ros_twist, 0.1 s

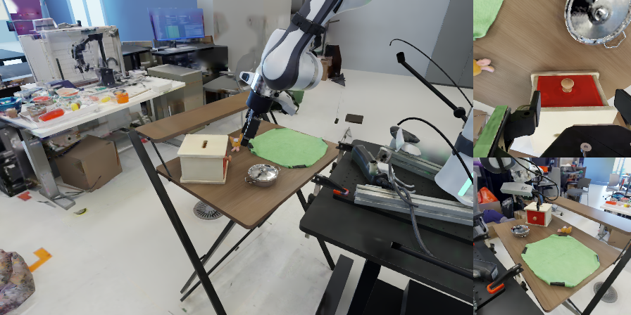R 600 164 132, 29 18 -94, -53 85 0, 87. Camera 146 845 529, 50 -71 -50, -82 -58 0

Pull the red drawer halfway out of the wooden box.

twist: {linear: {x: 0.053, y: 0.026, z: -0.100}, angular: {x: 0.00, y: 0.00, z: 0.00}}
gripper: {position: 0.073}
